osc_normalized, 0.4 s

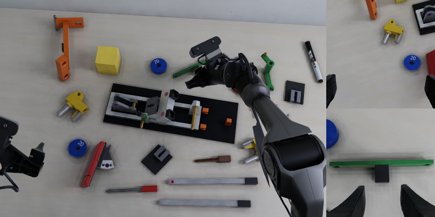R 524 -78 54, 48 32 -82, 56 -83 0, 39. L 205 310 256, 65 3 -76, -21 -95 -21, 100. Camera -1 -14 951, 40 4 -91, 10 -99 0

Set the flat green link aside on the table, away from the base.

[0.068, 0.042, -0.104, 0.000, 0.014, 0.014, 0.23, 0.000, 0.000, 0.000, 0.000, 0.000, 0.000, -1.00]
